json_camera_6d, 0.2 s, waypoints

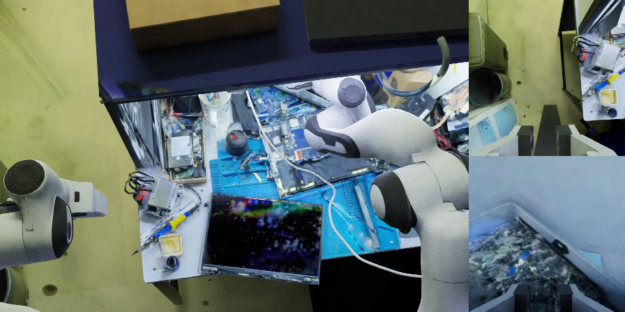R 217 -238 1624, -20 -32 92, 96 -27 12, 21. L -371 131 1274, -3 34 94, 100 -6 5, 19. Camera 1548, 0 -33 -94
{"right": {"position": [0.217, -0.238, 1.624], "rotation": [-0.211, -0.907, -0.364, 0.956, -0.270, 0.117], "gripper": 0.021}, "left": {"position": [-0.371, 0.131, 1.274], "rotation": [-0.072, -0.940, 0.333, 0.997, -0.059, 0.050], "gripper": 0.019}}

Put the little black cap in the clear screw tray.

{"right": {"position": [0.218, -0.236, 1.622], "rotation": [-0.216, -0.908, -0.358, 0.955, -0.273, 0.117], "gripper": 0.023}, "left": {"position": [-0.371, 0.131, 1.274], "rotation": [-0.072, -0.940, 0.334, 0.997, -0.059, 0.050], "gripper": 0.020}}
